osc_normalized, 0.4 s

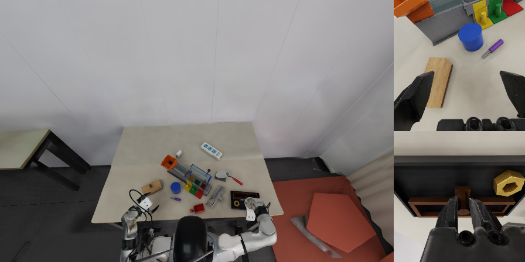R 264 -313 38, 34 -2 -94, 6 100 0, 14. L 232 250 132, 69 -44 -57, -69 -64 -34, 82. Camera -47 -39 1093, 65 4 -76, 3 -100 -3

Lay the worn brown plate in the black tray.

[0.009, -0.003, 0.000, 0.000, -0.011, -0.007, 1.00, 0.000, 0.000, 0.000, 0.000, 0.000, 0.000, -1.00]
